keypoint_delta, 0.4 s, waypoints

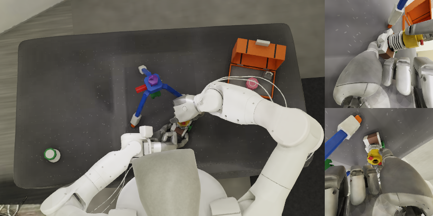R 82 1441 325, -1 99 12, 100 1 1, 45, tips -52 -70 198, -48 -124 197, -23 -77 97, -4 -81 91, 15 -88 82. L 58 1510 292, 49 31 82, 86 -2 -51, 59, tips -51 65 200, -50 137 199, -21 75 100, -1 76 94, 18 83 84. Camera 1538, 0 97 24, 100 0 0

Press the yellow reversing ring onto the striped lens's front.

R500506499513501501488501501 L500500500486501508514500492t500500500i500499500m500500500r500500500
